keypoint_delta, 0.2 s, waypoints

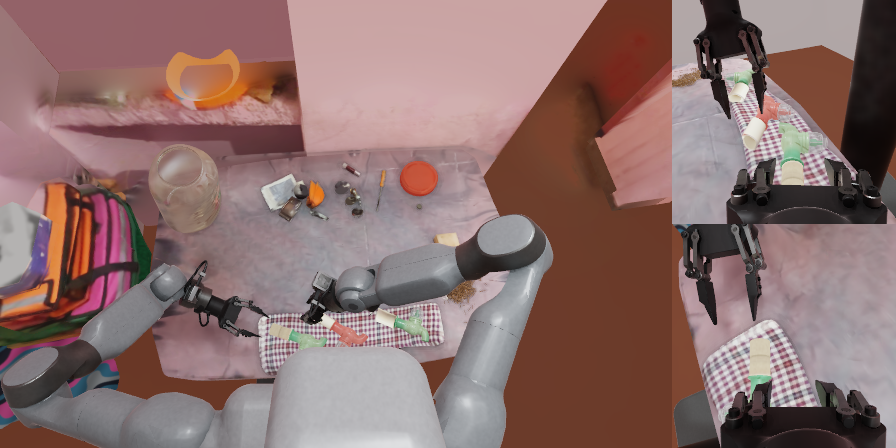R -80 1231 215, -44 90 -1, 34 18 92, 51. L -200 1239 173, 82 49 -29, -34 0 -94, 57. Camera 1355, 0 93 36, 100 -1 0

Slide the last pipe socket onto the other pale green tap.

R507489516499500497502502505 L496486499497500496500500504
